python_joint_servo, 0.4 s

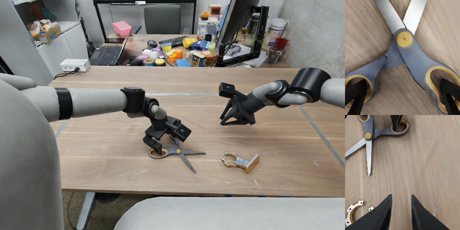R joints -41 68 -50 -123 28 29 -45, 455 -111 108, 10 58 -81, 99 -17 0, 23. L joints -57 45 -77 -101 -9 8 -62, 425 84 13, -14 -20 -97, -82 57 0, 89. Torso joints 678. Base. Camera 62 60 535, 70 0 -72, 1 -100 0
right.servo_j([-0.711, 1.191, -0.873, -2.145, 0.490, 0.514, -0.784])
right.gripper.move(0.023)
left.servo_j([-0.994, 0.794, -1.344, -1.761, -0.153, 0.144, -1.076])
left.gripper.move(0.089)
torso.move(0.678)
base.move(0.000, 0.000, 0.000)

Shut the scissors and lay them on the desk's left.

right.gripper.move(0.024)
left.servo_j([-0.994, 0.794, -1.342, -1.758, -0.152, 0.138, -1.078])
left.gripper.move(0.046)
